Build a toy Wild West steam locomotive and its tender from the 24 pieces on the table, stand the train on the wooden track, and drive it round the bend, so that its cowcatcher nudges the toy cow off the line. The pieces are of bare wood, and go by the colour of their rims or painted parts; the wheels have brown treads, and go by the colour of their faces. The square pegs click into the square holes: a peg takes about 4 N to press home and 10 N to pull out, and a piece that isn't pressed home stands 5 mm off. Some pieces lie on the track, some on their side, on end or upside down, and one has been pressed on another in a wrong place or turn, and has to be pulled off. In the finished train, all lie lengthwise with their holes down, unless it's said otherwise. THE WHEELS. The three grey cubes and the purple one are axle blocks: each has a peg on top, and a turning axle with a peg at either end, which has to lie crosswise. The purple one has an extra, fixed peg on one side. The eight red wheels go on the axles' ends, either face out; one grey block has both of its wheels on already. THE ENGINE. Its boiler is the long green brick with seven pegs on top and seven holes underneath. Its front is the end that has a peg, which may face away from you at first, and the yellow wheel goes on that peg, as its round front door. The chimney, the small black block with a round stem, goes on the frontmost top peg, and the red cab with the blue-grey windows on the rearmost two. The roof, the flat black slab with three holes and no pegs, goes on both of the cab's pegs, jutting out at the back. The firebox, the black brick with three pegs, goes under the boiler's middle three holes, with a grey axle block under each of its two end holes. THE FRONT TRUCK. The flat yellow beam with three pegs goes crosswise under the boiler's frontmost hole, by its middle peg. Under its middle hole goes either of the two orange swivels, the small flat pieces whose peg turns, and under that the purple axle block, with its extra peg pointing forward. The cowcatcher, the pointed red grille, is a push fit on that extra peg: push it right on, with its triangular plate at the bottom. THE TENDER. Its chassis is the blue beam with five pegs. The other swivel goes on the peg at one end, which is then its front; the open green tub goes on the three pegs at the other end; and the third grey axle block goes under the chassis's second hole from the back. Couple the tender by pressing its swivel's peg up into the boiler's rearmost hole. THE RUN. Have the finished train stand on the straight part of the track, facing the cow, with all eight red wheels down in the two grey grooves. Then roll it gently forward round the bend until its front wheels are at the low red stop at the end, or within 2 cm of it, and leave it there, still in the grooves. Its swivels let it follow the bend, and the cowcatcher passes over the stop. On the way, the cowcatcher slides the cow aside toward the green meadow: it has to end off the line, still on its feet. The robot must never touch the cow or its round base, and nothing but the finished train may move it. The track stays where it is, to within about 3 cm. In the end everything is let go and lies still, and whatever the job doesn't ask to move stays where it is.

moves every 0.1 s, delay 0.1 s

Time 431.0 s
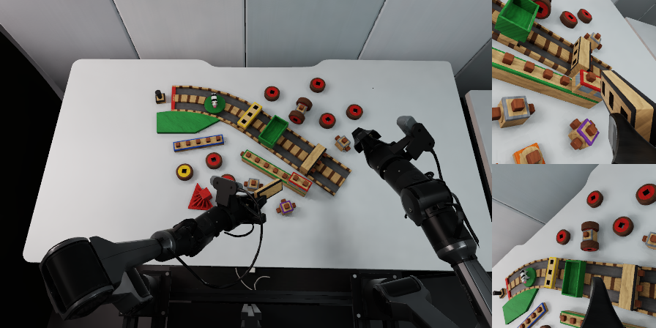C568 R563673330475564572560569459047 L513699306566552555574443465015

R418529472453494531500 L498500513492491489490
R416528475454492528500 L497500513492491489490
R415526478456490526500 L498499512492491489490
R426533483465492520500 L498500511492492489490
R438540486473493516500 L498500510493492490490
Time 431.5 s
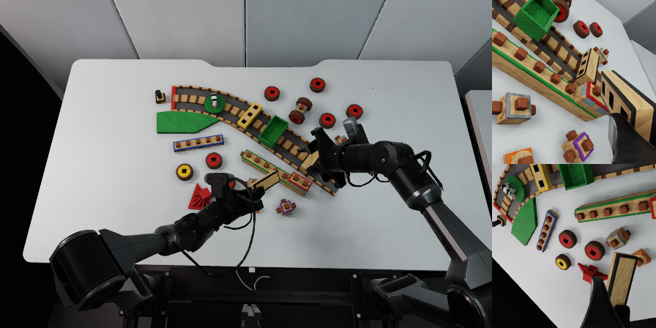C568 R534684324444578528540555427047 L512700312565550558570431482015

R461540490484496509500 L498500509494493492490
R477536493492497504500 L498500508496495493490
R489525495497498501500 L498500506497496495490
R494516496 L498500504498498497490
R496508497
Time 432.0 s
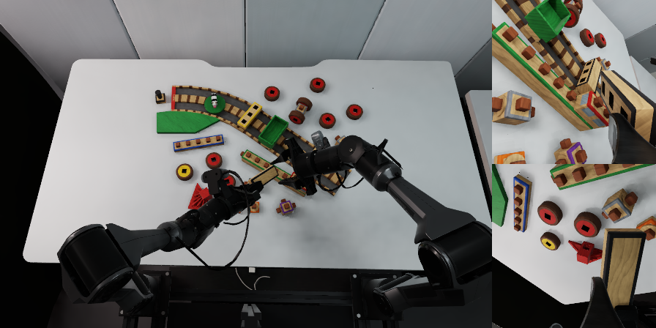C568 R522699322435575512537544419047 L511700315564548560564423494015

R496504497
R496502497
R497501497
R497501497
R497502497
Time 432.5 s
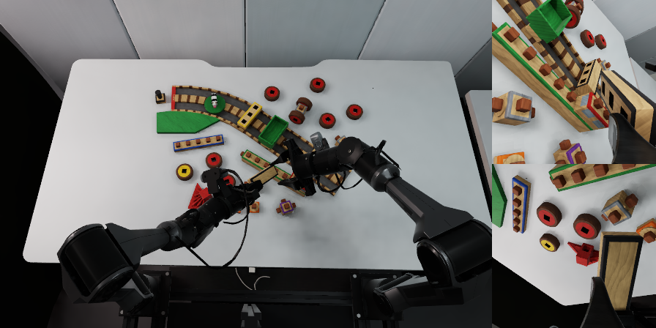C568 R521700322435575512537545419047 L511700316564548560564423494015

R497501497
R498501498
hold
hold
hold
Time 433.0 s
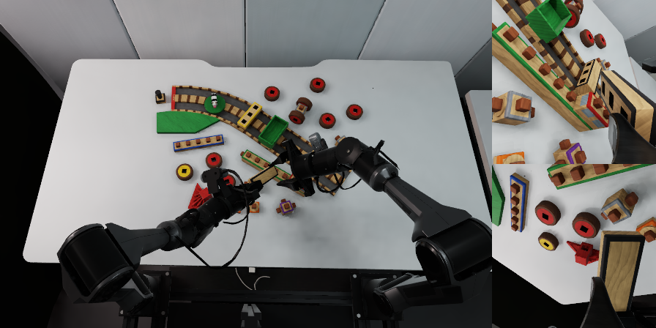C568 R521700322435575511538545419047 L511700316564548560564423494015

hold
R498499503501501499500
R496499506502502499500
R492505506
R490510506
R489513505501501500500
R489512504
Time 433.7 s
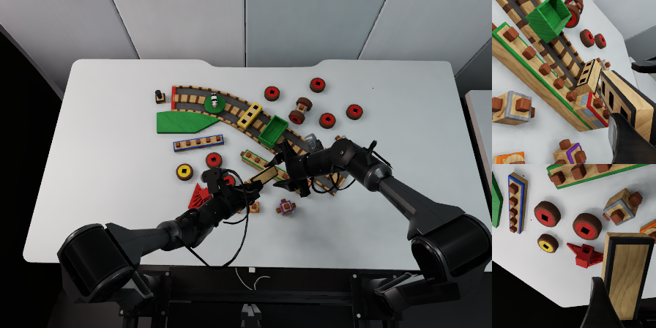C568 R518703322436576511538544419047 L511700316564548560564423494015

R492509503
R495507502501500500500
R497505502
R498504501
R499502501500500499469
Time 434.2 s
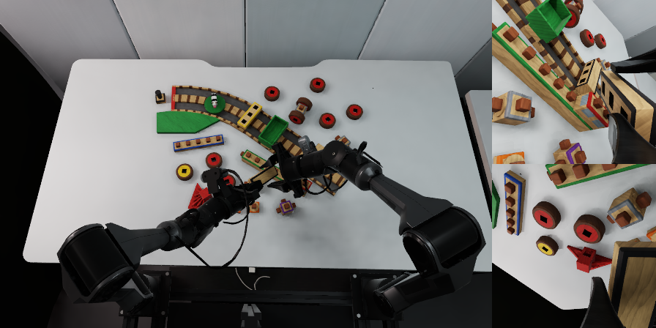C568 R515706322435576511538545419047 L511700316564548560564423494015

R500501502500500499469
R501500502500501500483
R501500502500501500486
R501500502500501499486
R501500501500500499486
hold
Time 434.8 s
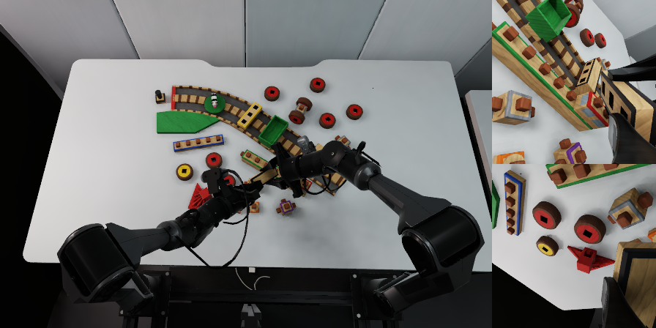C568 R515706323436576511538545419031 L511700316564548559564423494015

hold
hold
hold
L500500500500500500524
L499501500500500500524
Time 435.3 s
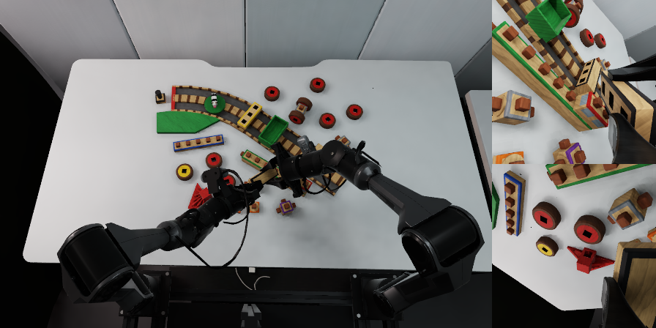C568 R515706323436576511538544419031 L511700316564548559563423494020

L499501500500500500518
R499498501
R499498501
R499498501
L498501498499500501500
L495501497
L491498491499500502500
L487496485
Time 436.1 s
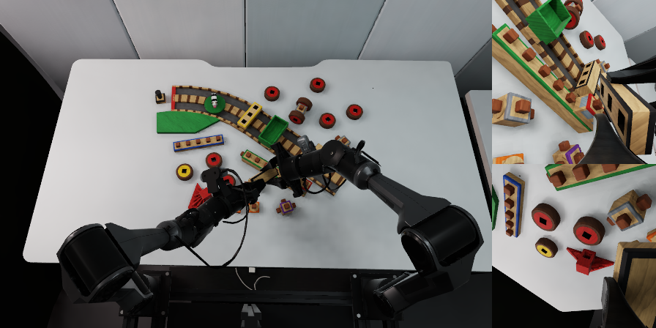C568 R515707323436576511539544419031 L510699316564547560563423494037

R500500500 L478493480499500503500
R501500500501499500490 L470490477498499504500
R503498497503496499490 L460493488500495509500
R505496493505493498490 L451498501502492514500
R512486487513486496490 L446502510502491518500
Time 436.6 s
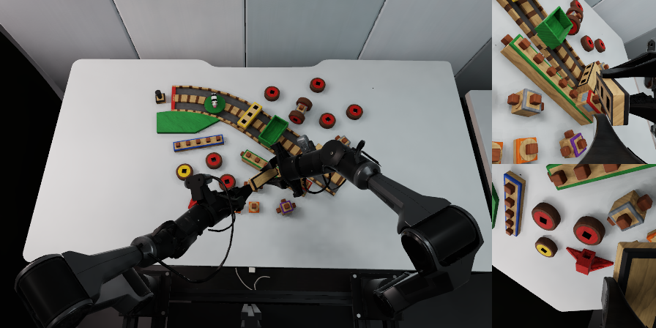C568 R515706323436576511540545420031 L500694311561549563567426493037

R519476482520481494490 L444504512502491519500
R529476476527471490490 L444507509500491521500
R535479472532464485490 L444509506499492521500
R540495473531459479490 L444511501497493522500
R543508476529457475490 L445512497495494521500
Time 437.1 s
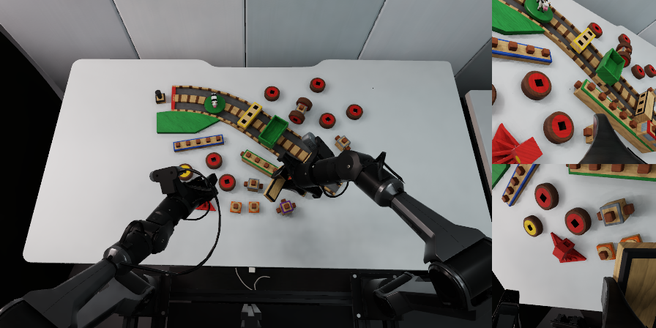C568 R526697315443581516572558463031 L475695319534559574586449501037

R545520481524455472490 L447513491492497522500
R547526485520454471490 L449513487490498521500
R547532489515453469490 L455510483490501519500
R548537492511452468490 L459507481490503518500
R546547497504453468490 L466505479491506516500
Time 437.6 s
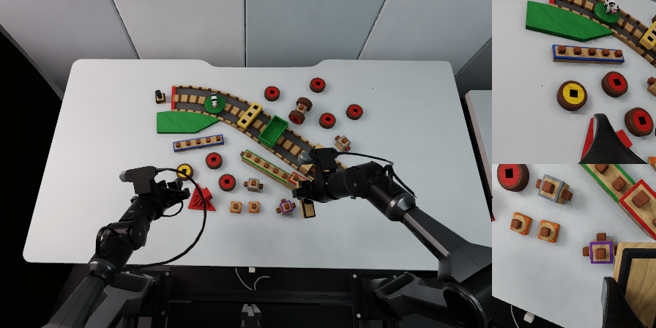C568 R541705309467594512592530525031 L456700317512571569596475509037

R545558499497454468490 L471503478491508513500
R534561498494467476490 L479500478492510510500
R524560498495479484490 L484498479493512508500
R513549498497490493490 L489496480494514506500
R507540499499496497490 L492495482495515505500
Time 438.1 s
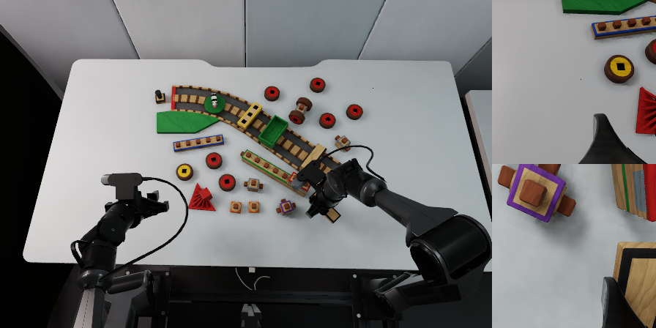C568 R554727309497600498575504566031 L442702309503580560600495502037

R504527498 L495493486497515503500
R504520497499499499490 L497493489498515502500
R504512497 L499493493500511501500
R504508497 L501493496501507500500
R504505497 L503495499501504498500
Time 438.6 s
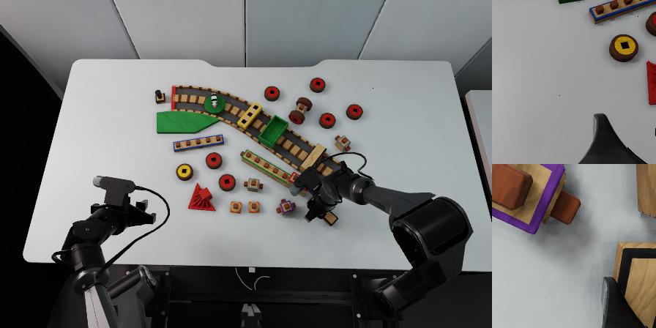C568 R554736309498600497573503568031 L436701303505582557599504486037

R504504497 L505496500501503497500
R505504496 L507497500501502497500
R505504496 L507497500500502497500
R504503497 L507498500500501497500
R502501499 L507498500500501497500
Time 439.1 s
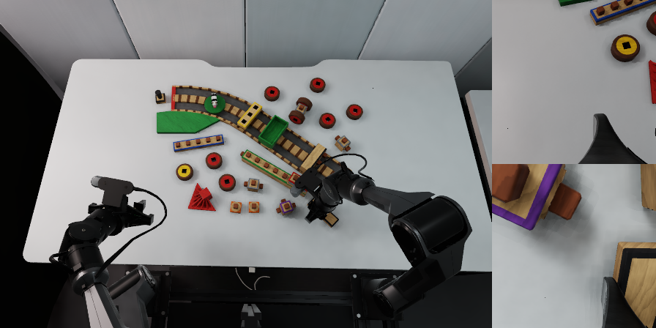C568 R555737308499600496573503568031 L436700303505582557599505485037

L506498500
L504498500
L503498500
hold
hold
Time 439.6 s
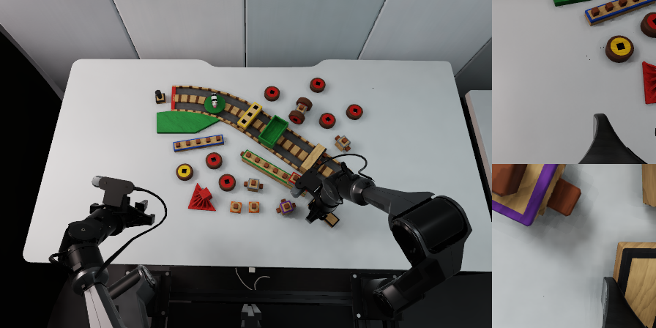C568 R555737308499600496573503568031 L437700303507582557599502484037

hold
hold
R500500501500500500524
R500500501500500500524
R500500501500500500516
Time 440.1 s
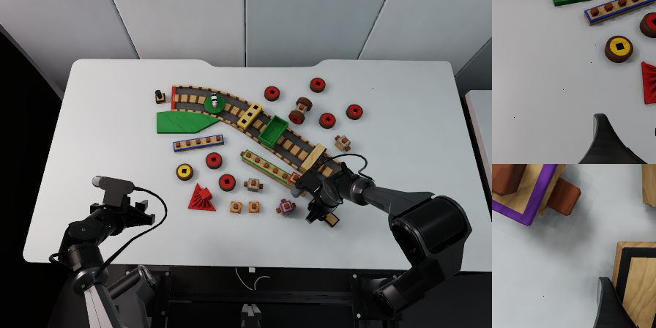C568 R556737308499600496573503568052 L437700303508582557599502484037

hold
R500500500
R500500499
R501496498499500500500
R501493496498500499500
R500481496
R497469498
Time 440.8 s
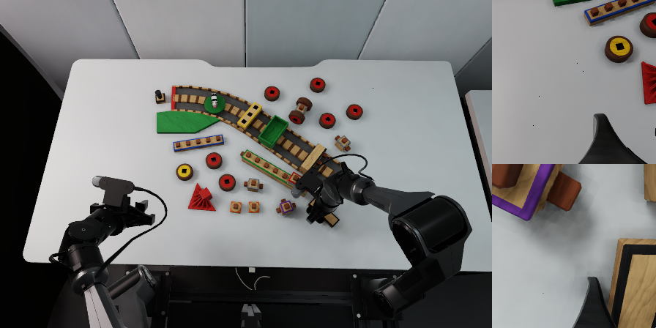C568 R556736307500600494573504568053 L437700303508582557599502484037

R494465503502500502500
R493467505503501503500
R495481503502500502493
R497493501501500501493
R497498499
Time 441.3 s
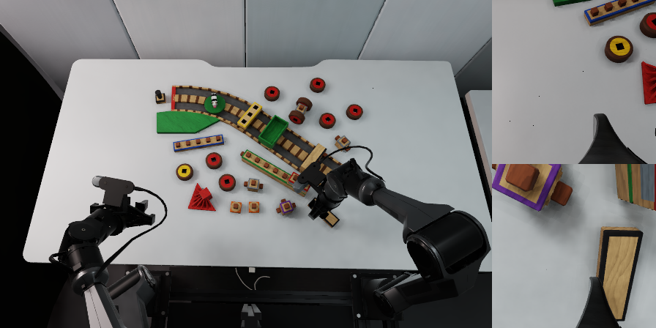C568 R556727309499600497573503568047 L437700303508582557599502484037

R497498499
R497498499
R498498498
R498498498
R498498499
R498498499
R499498500
hold
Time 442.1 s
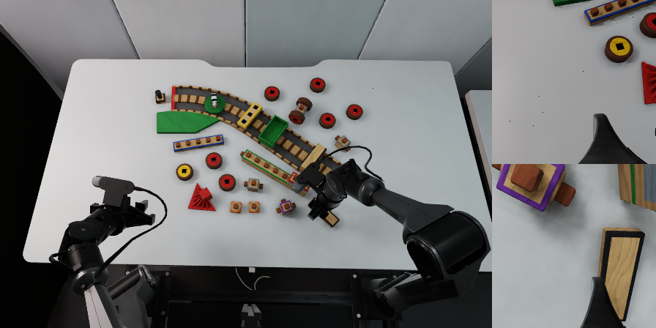C568 R555727309499600497573503569047 L437700303508582557599502484037

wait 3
R499504502500501501500
R499509503501502501500
R499515503
R501521501
R502523499
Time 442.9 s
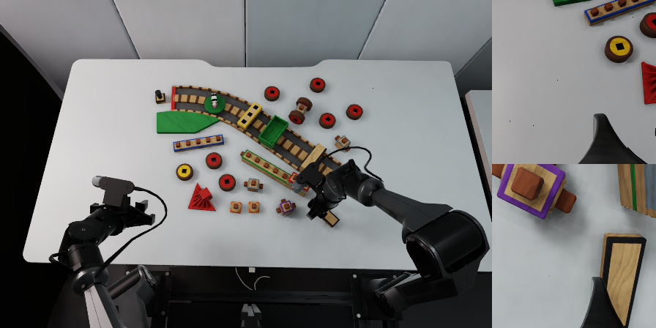C568 R554730309498600498573503568047 L437700303508582557599502484037

R502522498499500499500
R502518499
R502514499
R502511499
R502508499
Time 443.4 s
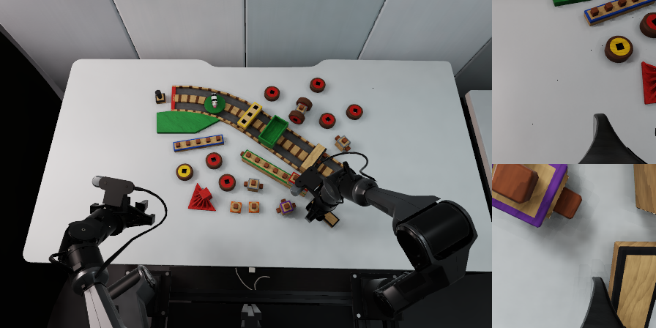C568 R554735309498600497574504568047 L437700303508582557599502484037

R502507500499500499469
R503506500499500499469
R502505500499500499483
R502505500499500499486
R502505500499500499486
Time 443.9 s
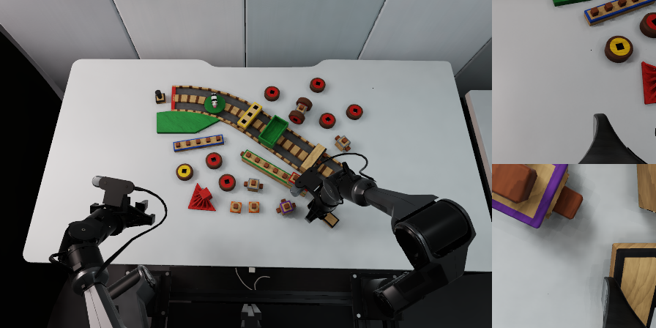C568 R555736309498600497574504567031 L437700303508582557599502484037

R502504500499500499486
R502504500
R502504500
R502504500
R502504500
R502504500
R502504500
R502504500
R502504500
R502504500
R502504500
R502504500
R502504500
R502504500
R502498498
R502493496498500499490
R501480496
R500467496499498499490
R494445505503496502490
R489431512507494505490
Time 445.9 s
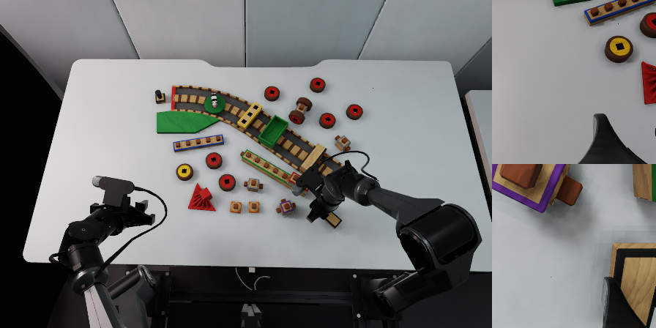C568 R555728308499600496574504568031 L437700303508582557599502484037

R477427523508489505490
R468429530507485504490
R461461536501484500490
R459492538495485497490
R474519522494490496490
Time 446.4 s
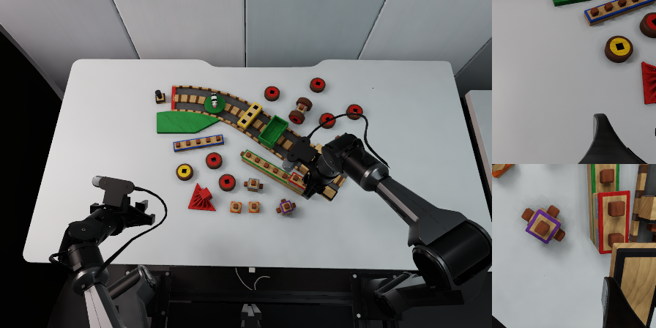C568 R543707324497600501561501579031 L437700303508582557599502484037

R488528507496495497490
R498520499
R500511499
R500504500
hold
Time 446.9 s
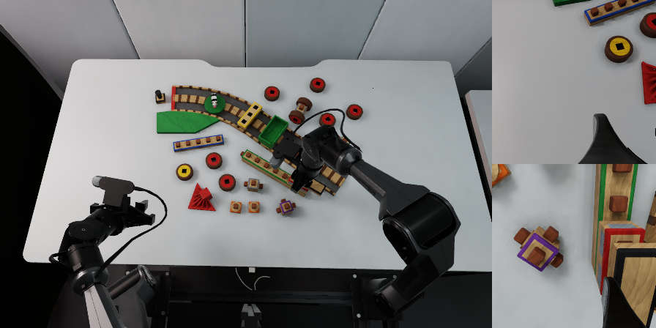C568 R541716325499600497558503581031 L437700303508582557599502484037

R498498500
R498498499
R499498499
R499498500
R499498500
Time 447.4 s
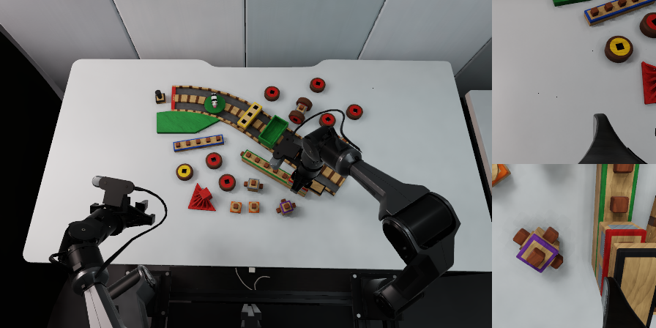C568 R541716325499600497558503581031 L437700303508582557599502484037

R499498500
R499498500
R500498500
R500498500
hold
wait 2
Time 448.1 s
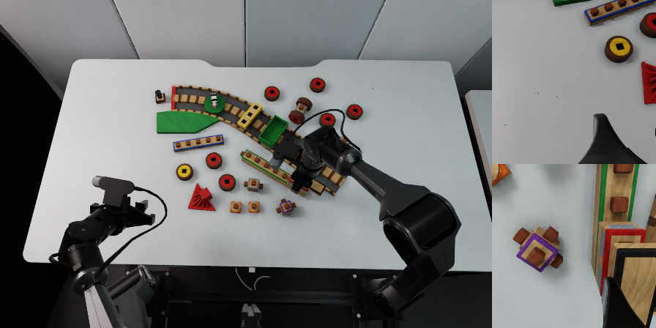C568 R541716325499600497558503582031 L437700303508582557599502484037

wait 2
R497500498498500500490
R495499497498499501490
R495500498
R496501500
R497502500
R498502500
R498503500
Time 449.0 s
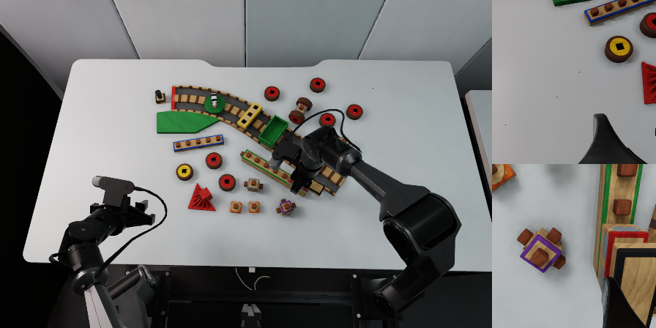C568 R540716325498600497557504582031 L437700303508582557599502484037

R498503500
R498503500
R498504500
R498504500
R498504500
R498503501
R499502501
R498502502
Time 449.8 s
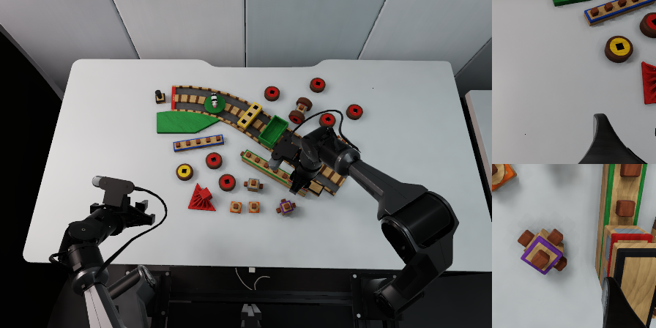C568 R540717325498600496557504582031 L437700303508582557599502484037

R498503502
R498503502
R499503501
R499503501
R499503500
